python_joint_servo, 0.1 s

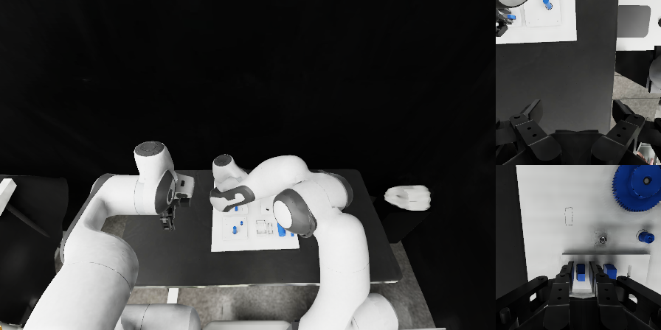R joints 14 37 18 -107 -20 141 -2, 538 77 37, 0 -3 -100, 4 -100 3, 20. L joints 0 -40 -1 -153 0 112 45, 331 247 307, -2 1 -100, -100 1 2, 85. Camera -111 21 1093, 65 -3 -76, -2 -100 2
right.servo_j([0.247, 0.645, 0.314, -1.874, -0.346, 2.454, -0.043])
right.gripper.move(0.020)
left.servo_j([-0.004, -0.697, -0.015, -2.663, 0.001, 1.953, 0.784])
left.gripper.move(0.085)

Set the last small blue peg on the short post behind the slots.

right.servo_j([0.213, 0.590, 0.343, -1.924, -0.307, 2.455, -0.064])
